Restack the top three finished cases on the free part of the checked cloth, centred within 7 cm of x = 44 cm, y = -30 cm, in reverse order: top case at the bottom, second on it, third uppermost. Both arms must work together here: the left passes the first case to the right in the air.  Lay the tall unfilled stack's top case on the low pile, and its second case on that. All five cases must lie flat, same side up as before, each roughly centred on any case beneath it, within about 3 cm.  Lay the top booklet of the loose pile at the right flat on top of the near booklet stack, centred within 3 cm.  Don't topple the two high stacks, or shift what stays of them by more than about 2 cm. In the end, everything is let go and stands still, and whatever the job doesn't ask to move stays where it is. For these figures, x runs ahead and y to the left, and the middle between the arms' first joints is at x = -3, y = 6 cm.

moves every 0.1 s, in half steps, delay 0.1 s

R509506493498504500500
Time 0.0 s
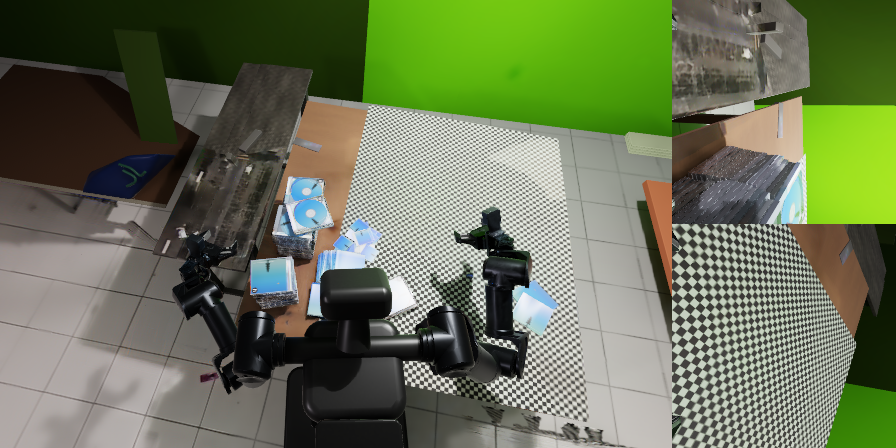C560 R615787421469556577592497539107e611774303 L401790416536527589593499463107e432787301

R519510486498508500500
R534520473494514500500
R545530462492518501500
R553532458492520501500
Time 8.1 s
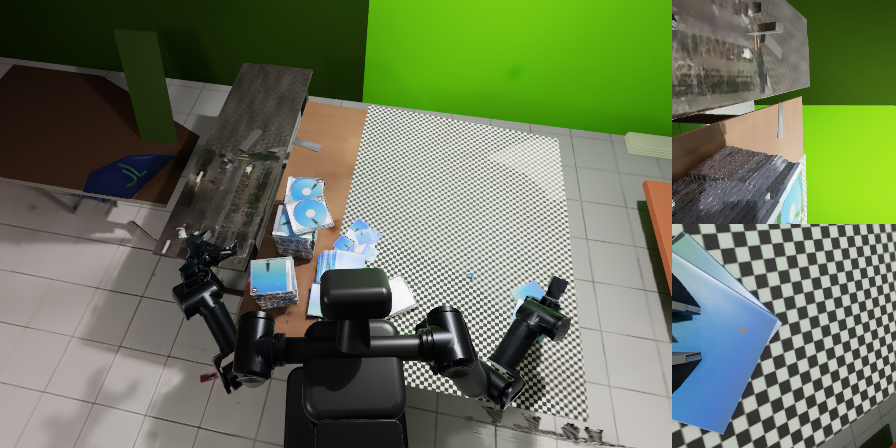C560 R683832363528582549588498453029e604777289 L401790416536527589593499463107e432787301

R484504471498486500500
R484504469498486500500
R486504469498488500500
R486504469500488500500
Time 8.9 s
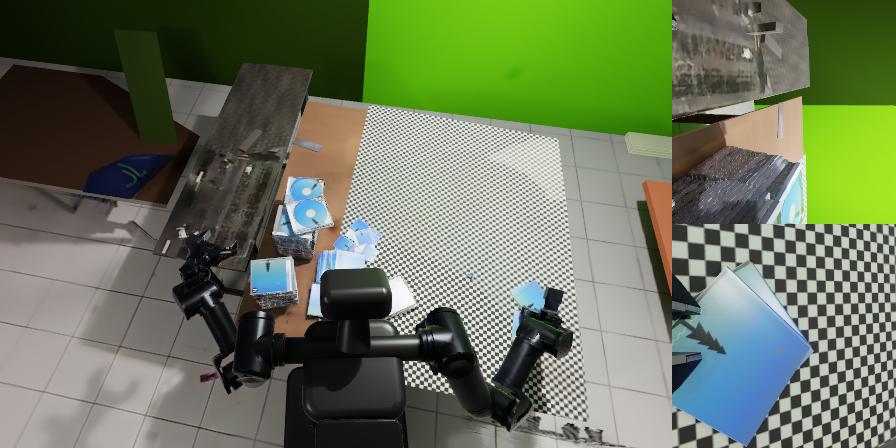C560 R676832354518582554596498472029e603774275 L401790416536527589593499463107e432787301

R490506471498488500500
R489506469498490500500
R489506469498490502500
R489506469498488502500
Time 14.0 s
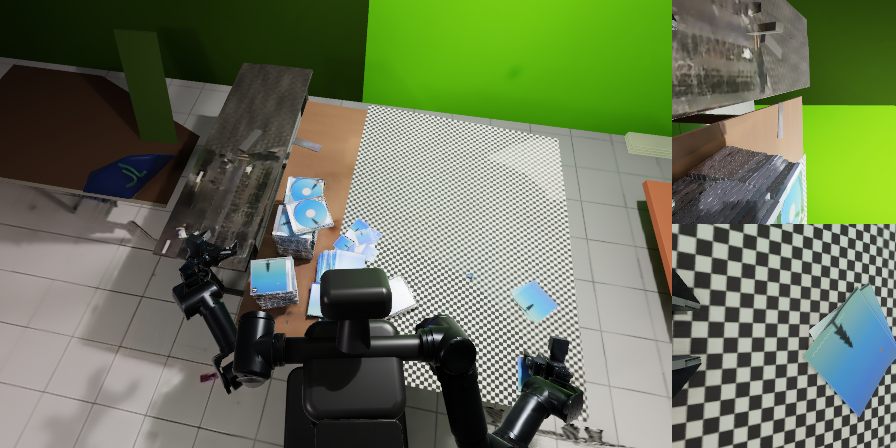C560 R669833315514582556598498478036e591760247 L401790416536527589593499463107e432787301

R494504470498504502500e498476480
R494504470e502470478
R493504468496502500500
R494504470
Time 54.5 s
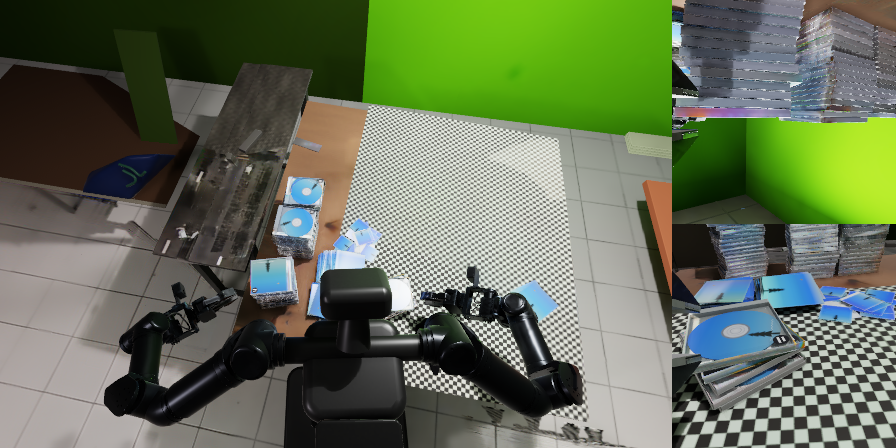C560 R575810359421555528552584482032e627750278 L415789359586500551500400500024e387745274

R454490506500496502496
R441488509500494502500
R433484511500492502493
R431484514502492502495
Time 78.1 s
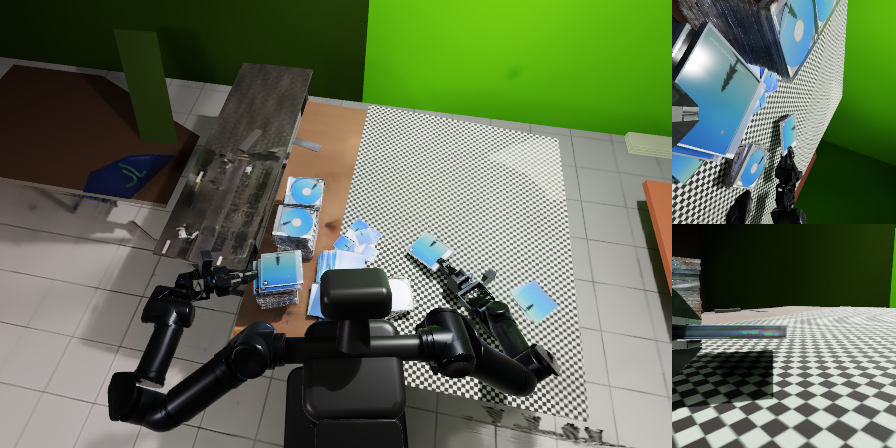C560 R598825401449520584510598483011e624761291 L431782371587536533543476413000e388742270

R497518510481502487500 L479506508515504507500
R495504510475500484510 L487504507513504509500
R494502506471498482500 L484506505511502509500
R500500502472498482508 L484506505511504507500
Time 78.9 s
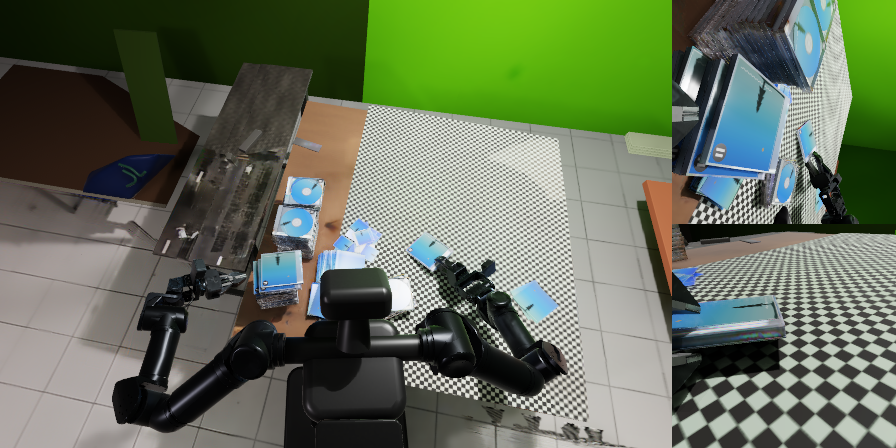C560 R600828400457553573528585454032e627755290 L422788372584540536541495409000e390746270

R514492475 L498496504506502504500
R512482477 L498498504506502504500
R514482477 L498498504
R511486481 L498496504504502502500
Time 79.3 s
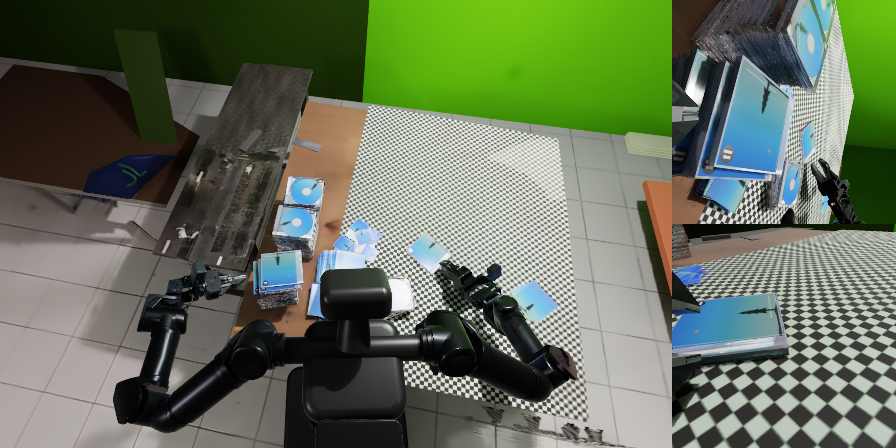C560 R602825397457554572528584454032e629751286 L421789371584541536540497409000e390747270

R505492488 L498494506
R503494492 L500494506
R503492492 L502492506
R504488494 L502492504
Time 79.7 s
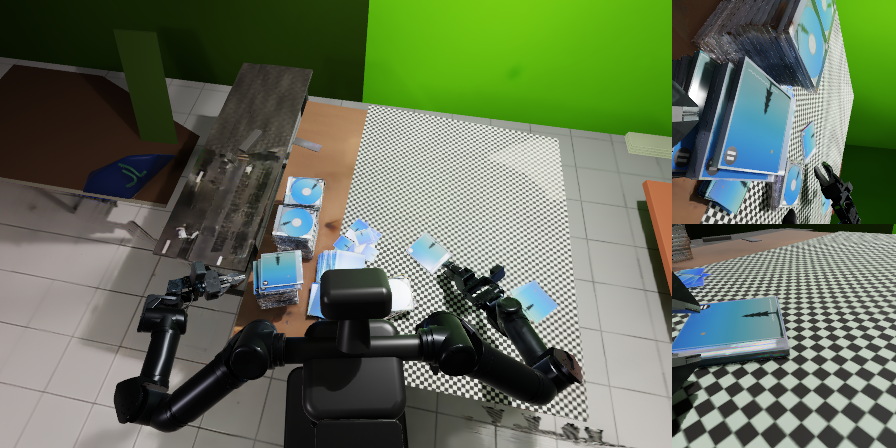C560 R603823395457554572528584454032e630749284 L420790372584540536540498408000e390747270

R502490494 L502490504
R502490494 L502490504
R502492496 L502492504
R502496496 L502496502
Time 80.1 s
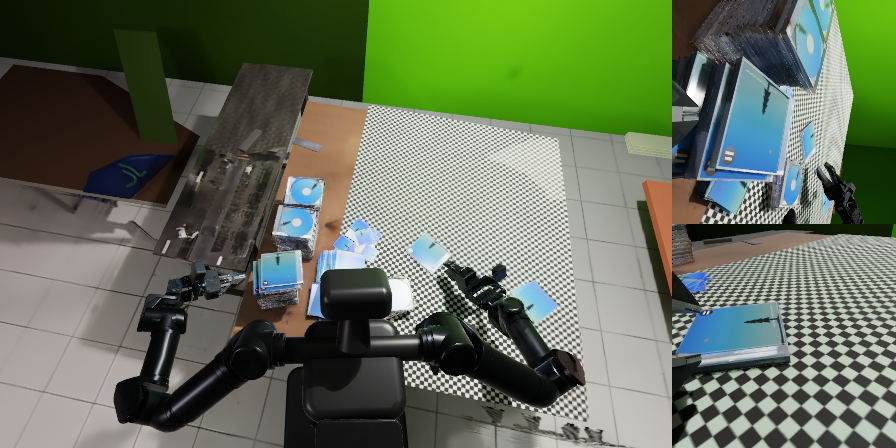C560 R603820394457554572528584454032e631748283 L421789372584540536540499408000e390747270

hold
hold
hold
hold
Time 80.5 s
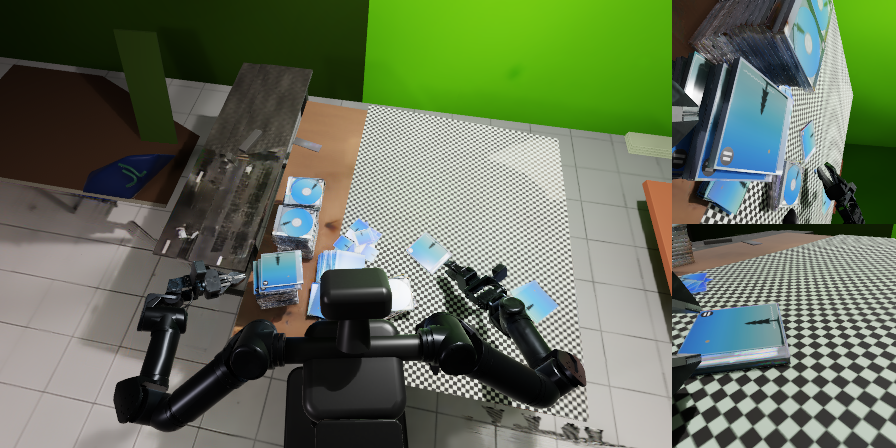C560 R603820394457554572528584453032e631747283 L421789372584541536540499408000e390747270

R488500497500498502500 L509502507
R476496496502496504500 L517502517500498500500
R454490496504490506500 L521502516
R439488493505488508500 L521500512
R431484493505488508500 L519502513500500500500
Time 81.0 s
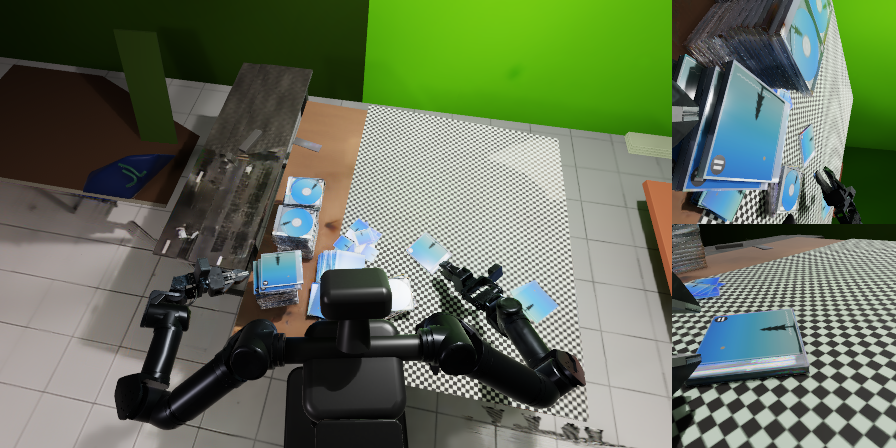C560 R597819393452552571528585456032e630748283 L424789375584541537541500409000e389747272

R429484494505488508500 L519502513
R429482494507486507500 L519502511500498500500
R431482493507486507500 L519502513
R431482493507486509500 L519502509
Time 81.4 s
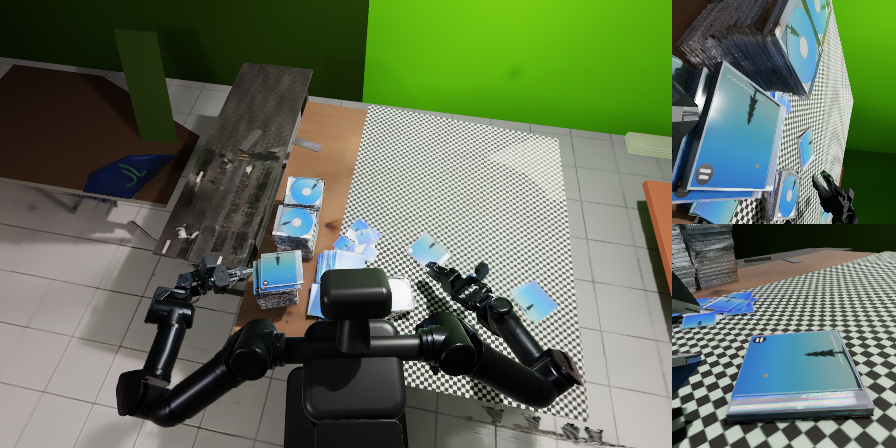C560 R583816391443547568528588462032e629749283 L427789377583541538542500409000e389747273

R429482494507486509500 L521500508
R429484494505488508500e484526501 L521500506
R427482496507488507500e482528503 L523500506
R427480496507488509500 L518500505
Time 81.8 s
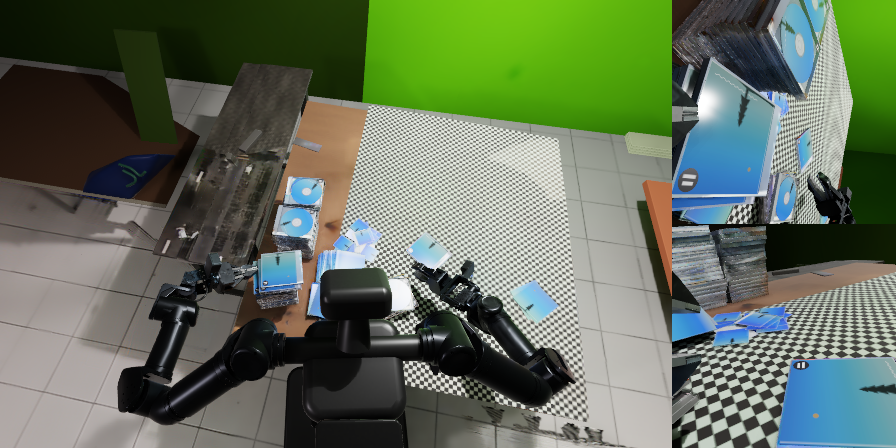C560 R568813389434541563526591468032e627753284 L431789379583541538542500409000e389748275

R429480496507486509500 L516500503
R429480496507486509500 L514500501
R429480496507488509500 L514502499
R427480496507488509496 L518502501
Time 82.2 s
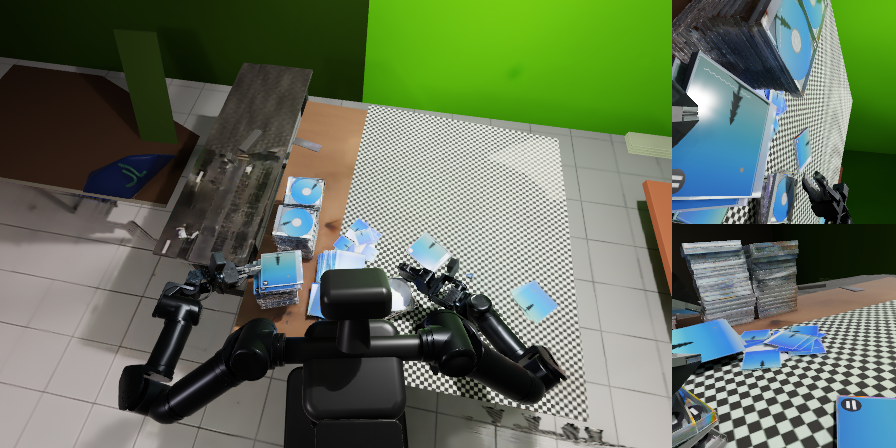C560 R555810387427535558523593473032e625757286 L434789380583541538542500409000e388748275

R427480496507486507500 L522500502
R429478496507486507500 L526500502
R429478496507486509500 L524500502e506510500
R427480496507486509500 L518500499e506510498
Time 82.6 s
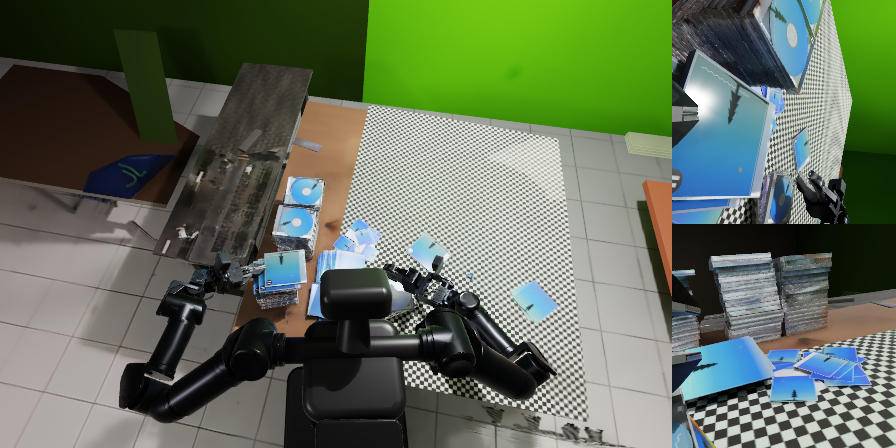C560 R539806385419528551520596479029e621763289 L438790380583541538542500409000e389748276

R429480496507488509500 L512498499
R429480496507488507500e467536517 L498496498
R427480496507486507500 L490494499
R428478498507488509500 L484492497
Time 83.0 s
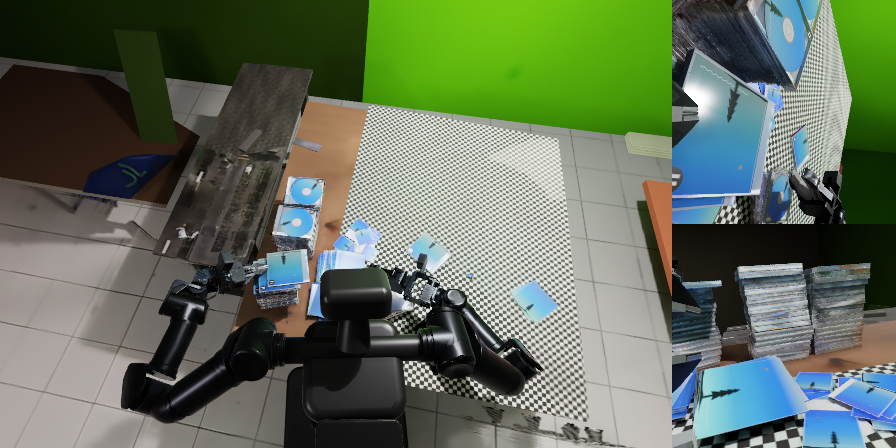C560 R525803383413522544517597485029e616769293 L439788380583541538541500409000e389749275

R430480498507488509500 L480496498
R429480494505486510500 L482496497
R429480496507486509500 L484496497
R430480498507488507500 L486496497
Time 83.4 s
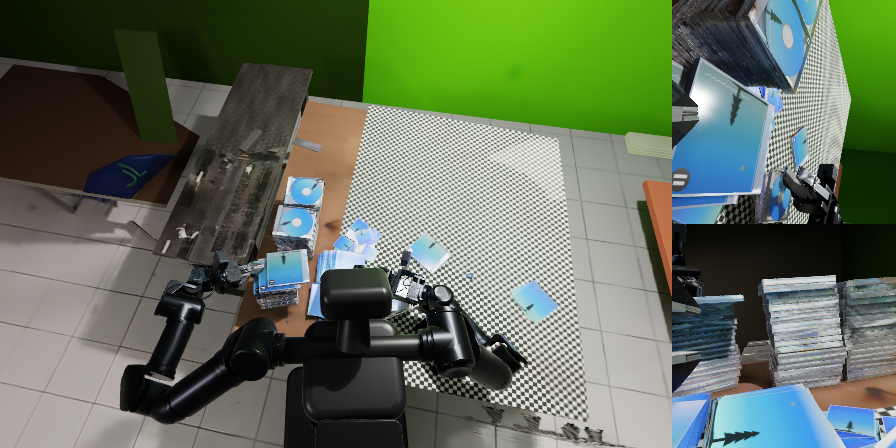C560 R512800382408515536512599490029e610775298 L436787380583541538541500409000e389748275

R427480496507488507500 L486496497
R427480496507486509500 L490498499
R429478496505486510500 L496502498
R432478497507488507500
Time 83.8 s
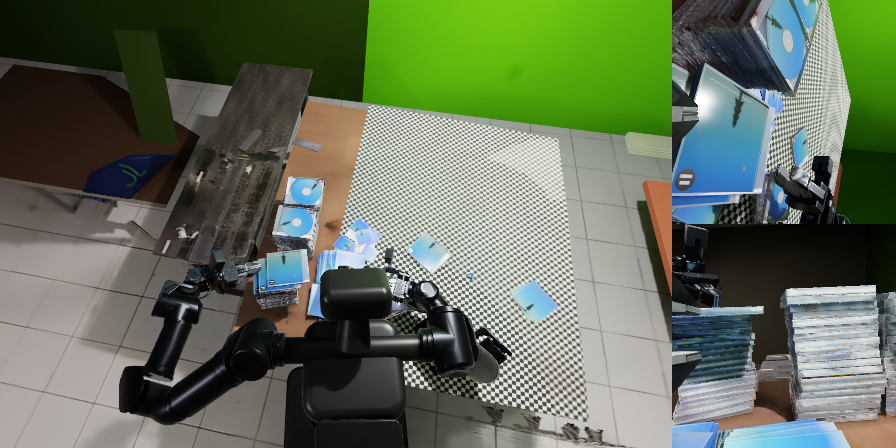C560 R498796380404509528507600494029e602779304 L434786380583541538542500409000e389748275

R435482495507488507500
R454486498504492506500
R464488501502494506500
R468490499502494504500
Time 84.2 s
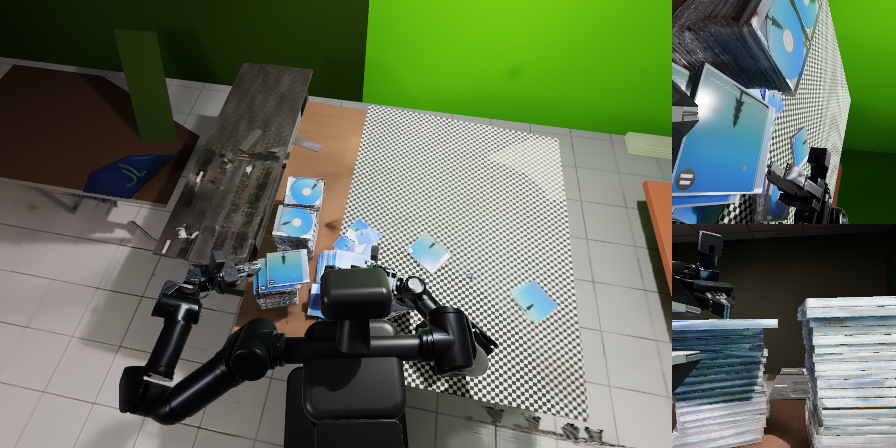C560 R489794379403504522504600497029e597782308 L434786380583541538542500409000e389748275

R468490499502494504500
R474492500502494504500
R478494500
R486496501e482506501
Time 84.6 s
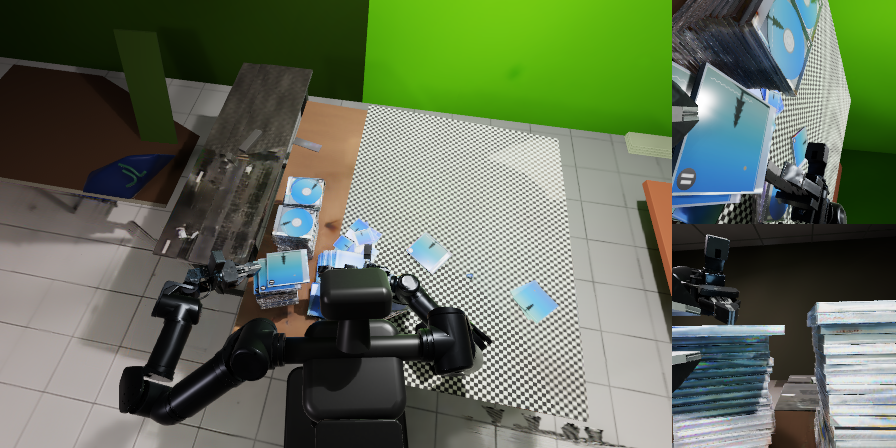C560 R483793378402502518502600498029e593783311 L434786380583541538542500409000e389748274

R488496501502498502500
R488496501
R486496501502498502500
R484494499
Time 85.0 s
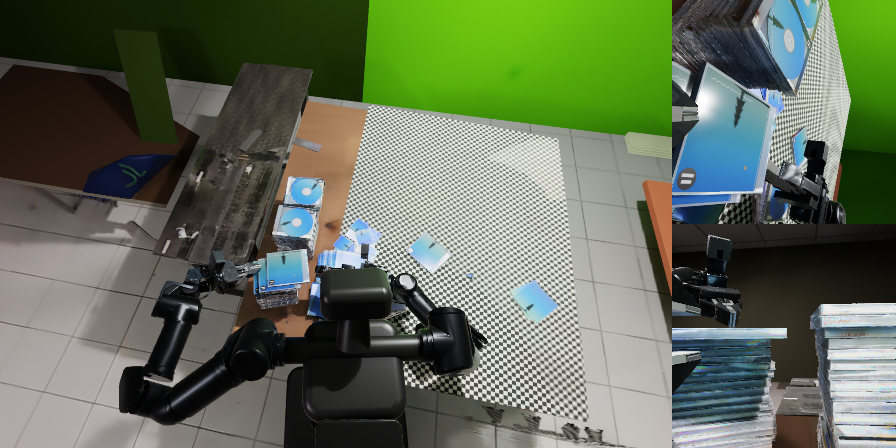C560 R481792378401501517501600499029e591784312 L434786380583541538542500409000e389748274

R486496501
R492498501
R496498502
hold
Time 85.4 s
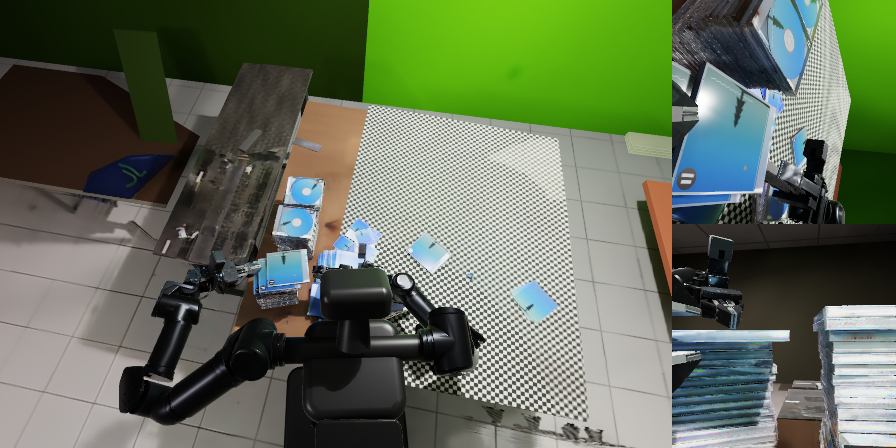C560 R479792378401500516500600500029e589784312 L434786380583541538542500409000e389748274

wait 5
R492500501
R484500503
R470500504
R462500507
R464496505500498502487
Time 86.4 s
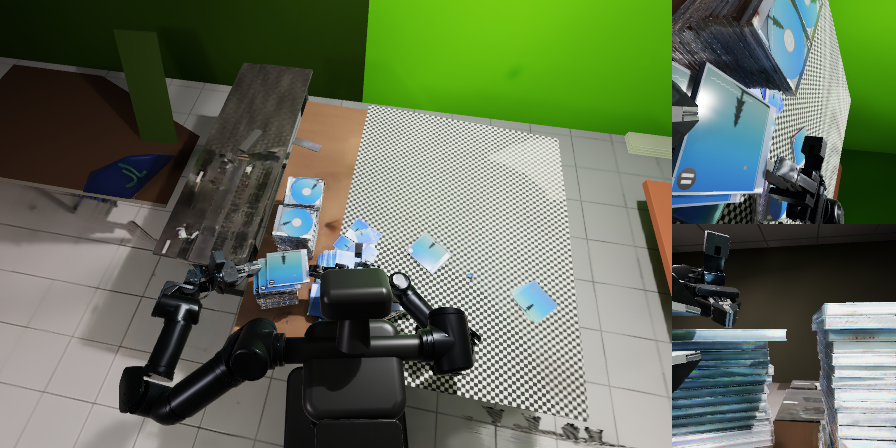C560 R475792379401501517501600500029e587785314 L434786380583541538542500409000e389748274

R472496506500498502487
R486496503500498500482
R494494500500500500488
R502478500500500502488e515494507
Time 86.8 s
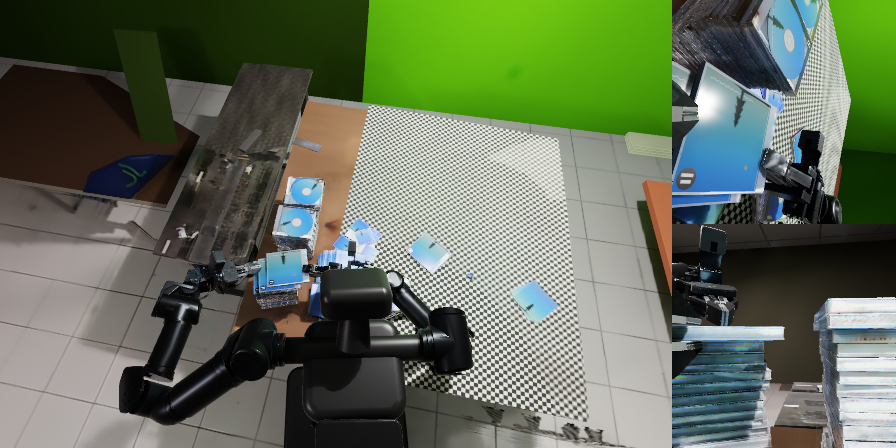C560 R470792380401501516501600500011e584785316 L434786380583541538542500409000e389748274

R504460498500500502490e517494509
R506460498502498500490
R504460500502500500490
R504476502
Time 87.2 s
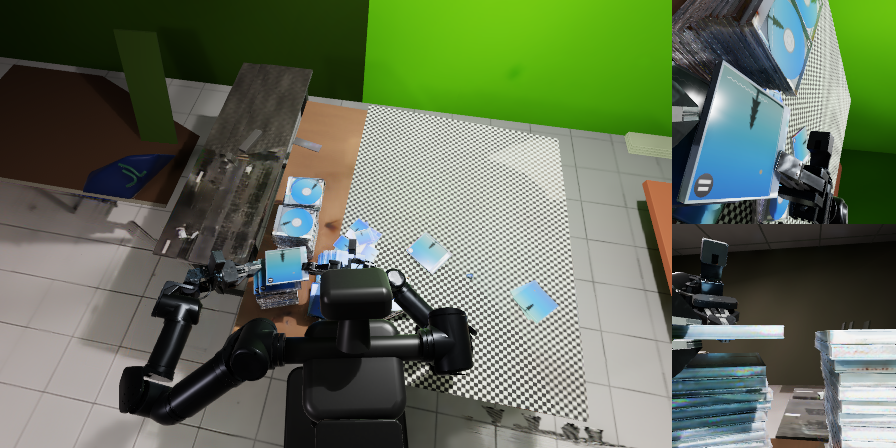C560 R471785380401501516500600500011e585785317 L434786380583541538542500409000e389748274

R502490500
hold
hold
R514500499 L494500498
R526500496498504500490 L490500495
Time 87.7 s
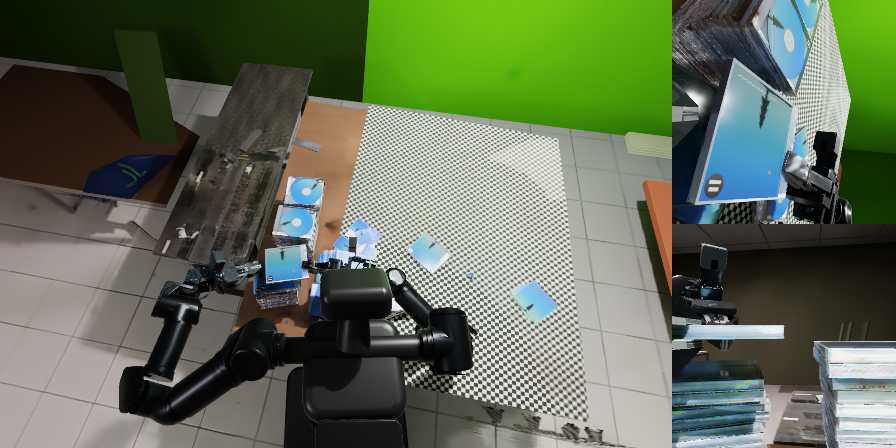C560 R471783380401500516501600500011e586784316 L434786379583541538542500409000e389748274

R548502494498510500490 L486498495
R561504491498512498490 L486498495
R572508492498514498490 L486502495
R572508492498514498490 L486506495
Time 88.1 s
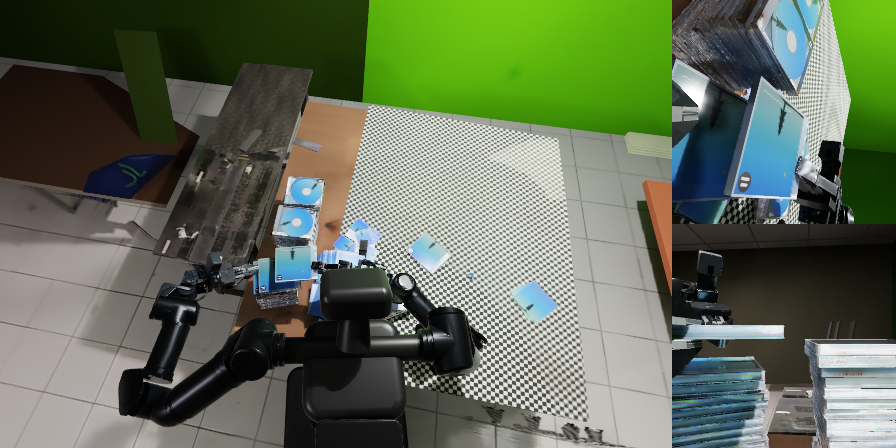C560 R481783379403501523501600500011e592783310 L431786378583541538541499409000e389748273

R572510492496514496490 L485510493
R572508492496512498490 L485508493
R572510494498512498490 L483508493
R572514496498514496490 L484508495
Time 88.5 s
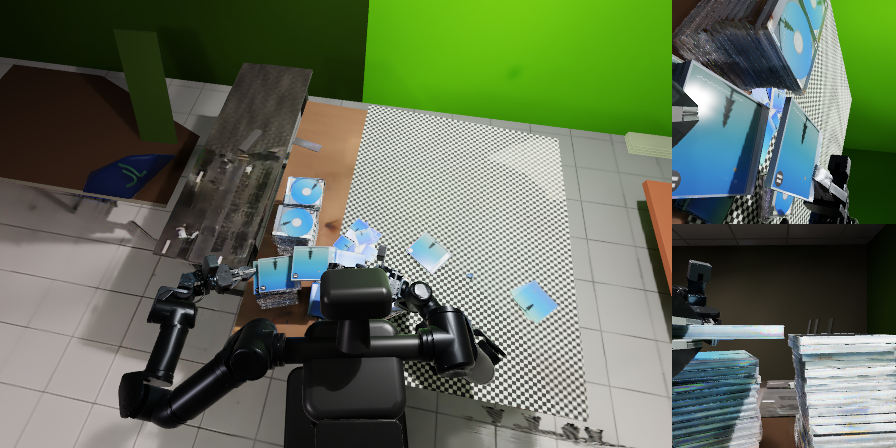C560 R497785379406503533502600498011e603779299 L428788377583540538541499409000e390748272

R572514498498514496490 L488510497500498502500
R572514496498514498490 L492512497
R572514498498514498490 L494512496
R570516498496512496490 L496512496
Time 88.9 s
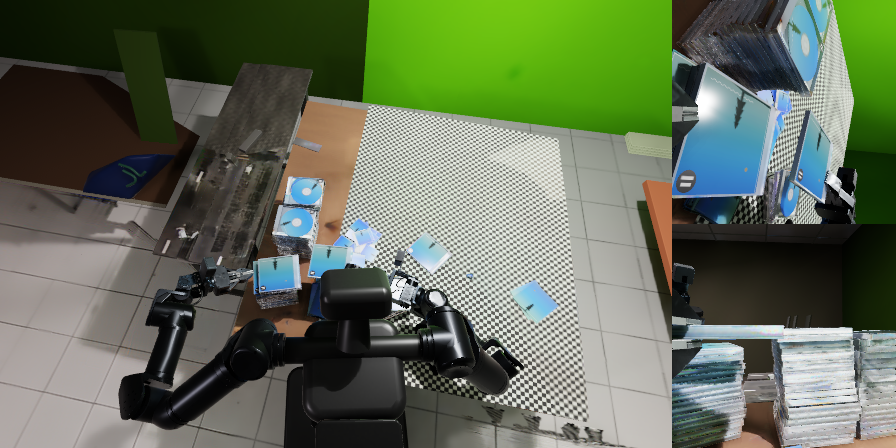C560 R511787379410505542504600497011e610773291 L427790376583541538542500409000e390749272

R570516500496512496490 L498506500
R570516502498514498490e519474460
R570518502498514498490e515476461
R570518502496514496490
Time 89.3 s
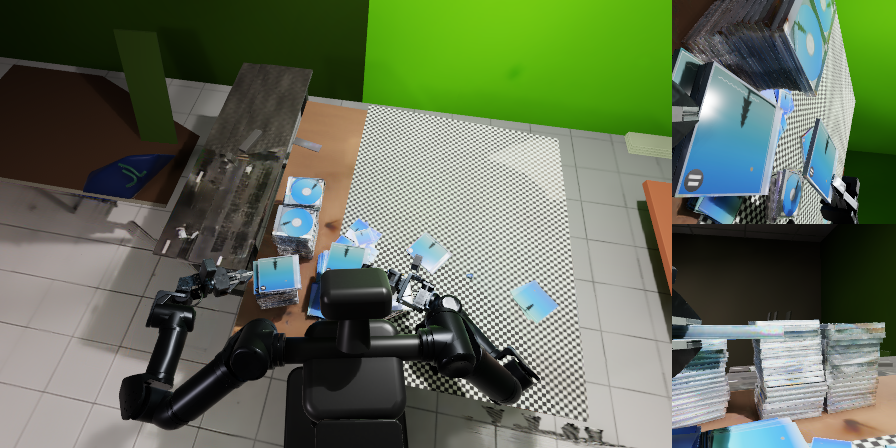C560 R525790380414506551505600495011e615768284 L426791375583541538542500409000e391749272

R570520502496514496490
R571518504498514498490
R571520504498514498490
R571522506498514496490
